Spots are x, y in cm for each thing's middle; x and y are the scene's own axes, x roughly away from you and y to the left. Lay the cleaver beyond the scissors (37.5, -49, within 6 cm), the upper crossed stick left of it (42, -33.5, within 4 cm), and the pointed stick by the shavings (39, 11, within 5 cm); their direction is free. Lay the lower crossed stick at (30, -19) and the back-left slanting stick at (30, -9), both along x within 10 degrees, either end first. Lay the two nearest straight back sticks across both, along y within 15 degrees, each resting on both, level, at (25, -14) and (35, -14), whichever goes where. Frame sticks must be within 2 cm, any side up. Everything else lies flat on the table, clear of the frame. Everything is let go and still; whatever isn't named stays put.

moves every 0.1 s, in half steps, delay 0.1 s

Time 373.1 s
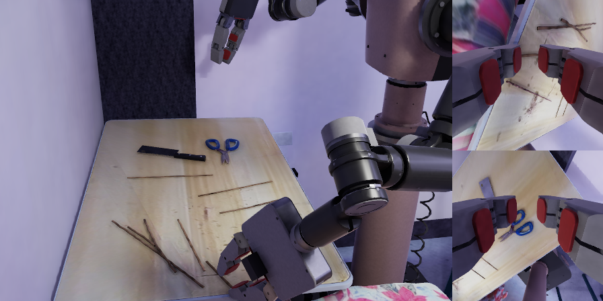C525 R492602651468595498557521579035e538557629 L497661446461574554456433560035e585590426

L496442503
L498418502
L496448500
L496486498
hold
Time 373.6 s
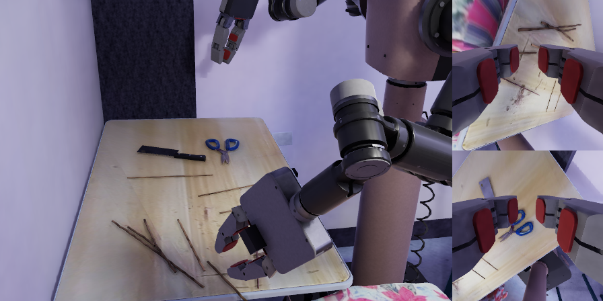C525 R492602651468595498557521579035e538557629 L496648447460574554456433560036e583587425

hold
L502500500500500500506
hold
hold
hold
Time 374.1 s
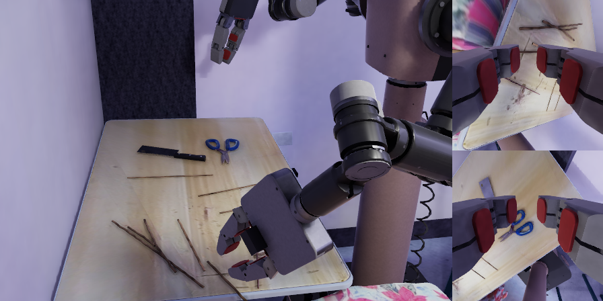C525 R492602651468595498557521579036e538557629 L496648447461575554456433560034e584587425

hold
hold
hold
L500500500500500500505
hold
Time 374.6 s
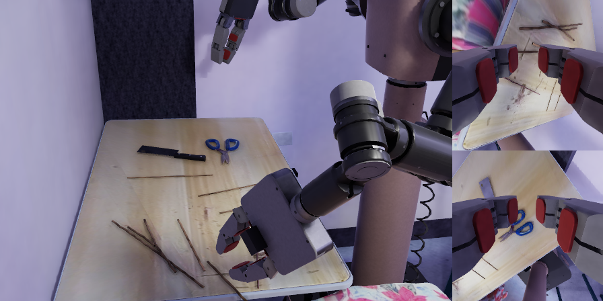C525 R492602651468595498557521579035e538557629 L496648447461575554456433560037e584587425

hold
hold
hold
hold
hold
